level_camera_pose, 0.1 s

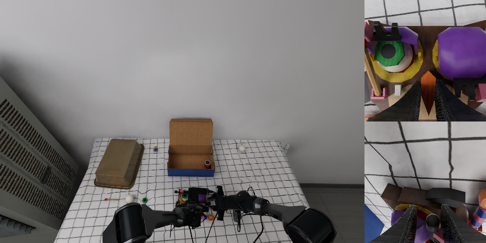R 144 888 287, -48 84 25, -9 24 -97, 24. L 51 888 277, 3 90 44, 100 0 -6, 14. Camera 936, 0 73 69, 100 0 0
R536722322452584525491524403024 L513722319503590544600500494014

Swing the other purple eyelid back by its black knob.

R535722321452584524493523403025 L513722319503590544600500494000
